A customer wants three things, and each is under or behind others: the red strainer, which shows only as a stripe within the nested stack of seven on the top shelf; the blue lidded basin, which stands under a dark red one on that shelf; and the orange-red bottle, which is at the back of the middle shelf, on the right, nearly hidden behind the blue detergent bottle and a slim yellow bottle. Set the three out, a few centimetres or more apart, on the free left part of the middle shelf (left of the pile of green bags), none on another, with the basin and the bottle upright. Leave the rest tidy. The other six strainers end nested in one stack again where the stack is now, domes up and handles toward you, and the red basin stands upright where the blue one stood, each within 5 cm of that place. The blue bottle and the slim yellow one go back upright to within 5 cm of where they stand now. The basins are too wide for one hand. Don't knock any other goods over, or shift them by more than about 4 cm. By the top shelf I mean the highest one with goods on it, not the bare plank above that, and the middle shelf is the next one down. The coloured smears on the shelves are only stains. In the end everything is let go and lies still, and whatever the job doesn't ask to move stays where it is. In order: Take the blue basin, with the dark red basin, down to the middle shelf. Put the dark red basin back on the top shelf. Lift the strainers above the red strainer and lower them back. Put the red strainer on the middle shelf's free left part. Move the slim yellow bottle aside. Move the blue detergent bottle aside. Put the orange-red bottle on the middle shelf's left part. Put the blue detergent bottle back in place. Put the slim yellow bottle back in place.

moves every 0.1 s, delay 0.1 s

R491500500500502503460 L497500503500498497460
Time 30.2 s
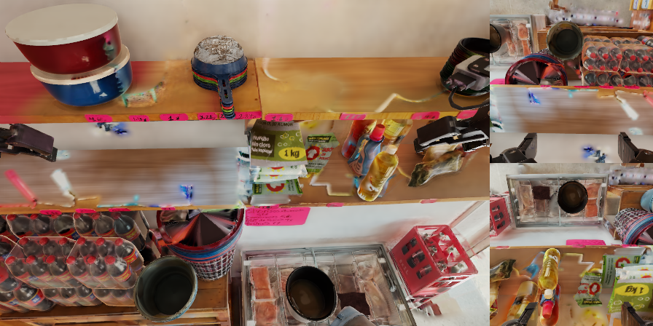C547 R591585337496588548400497496087 L408585328498589545400500495088

R482499501500504505460 L494500507500496494460
R462498502500508511460 L488500514501491488460
R445497503500511515490 L483499521502488483490
R422496504500516522460 L479498526502484478460
R405495505500519528460 L475498530502481475460
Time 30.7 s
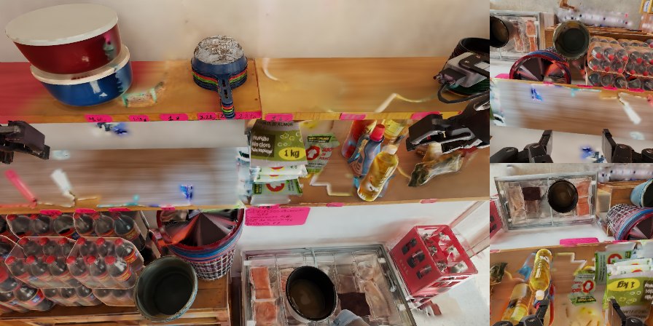C547 R578584338490587549401485505048 L405585332506589546402513486048

R391494505500523533462 L473497532502480472465
R382494505500525536464 L472497533503479471465
R377493505500526538468 L471497533503478470477
R374493505500527540479 L471497533503478469492
R373493505500528541493 L471497533503477469500
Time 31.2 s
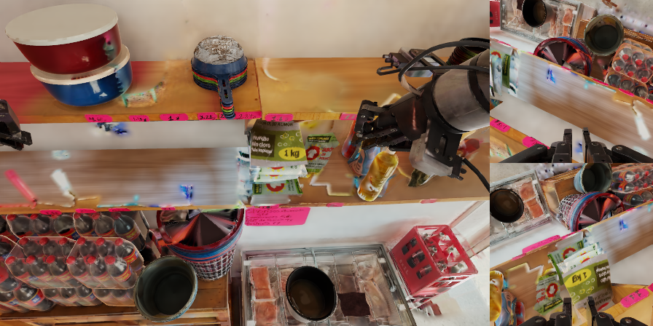C547 R547582339474581553415455527011 L397585340519584551414539468013

R372493505499528542500 L471497534503477468500
R371493505499528542500 L471497534503477468500
R369492505499529543500 L470497534503477468500
R367492506500529542500 L470497534503477468500
R365492507500529542500 L470497533503477468500
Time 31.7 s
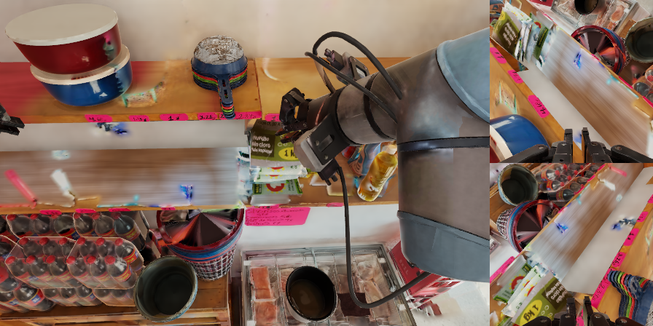C547 R512580341461568562449428547011 L389584350532573560441565452012

R366494514500526540500 L470497533502477469500
R367496521500524537500 L470497533502477469500
R374498533500520531500 L470498533502478469500
R381502542500516525500 L470499533502478470500
R391506553500512519500 L471499532502480471500
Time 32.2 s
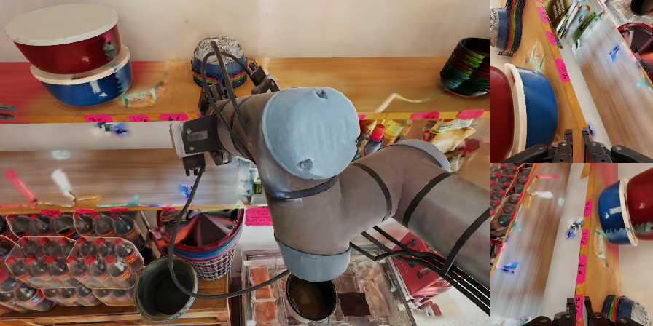C547 R474579348455552573491417555011 L380583360538560570477580444012

R399509561500509514500 L472500530502481473500
R414510562500506509500 L477500525502484478500
R426511561500504506500 L481500520502487482500
R444509551500502503500 L487500514501491488500
R458508542 L492500508501495492500
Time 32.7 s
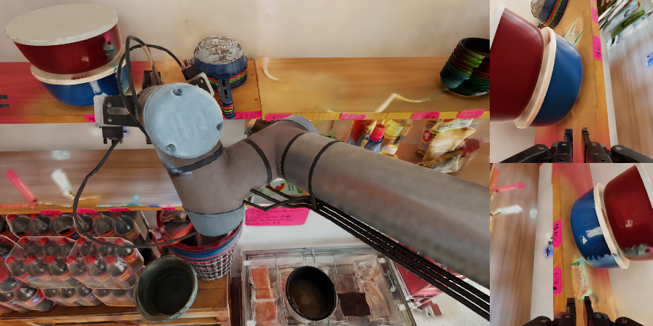C547 R445581366455547576506417555011 L373583368538548579508583445012

R473506528 L496500504500497496500
R484504517 L498500502
R491502509
R495501505
R497501502
